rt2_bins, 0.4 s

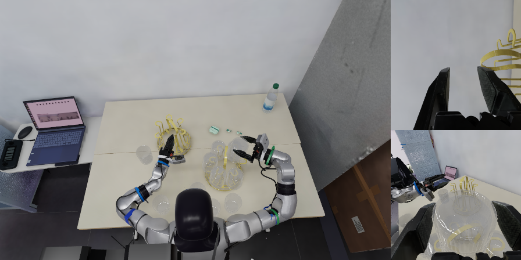R 313 -191 330, 53 84 -10, 83 -54 -12, 70. L 412 93 253, 92 -35 15, 19 9 -98, 33. Camera -129 -6 1128, 55 -1 -83, -6 -100 -3

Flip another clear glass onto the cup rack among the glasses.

0 128 101 108 112 123 118 83 149 137 116 114 157 152 155
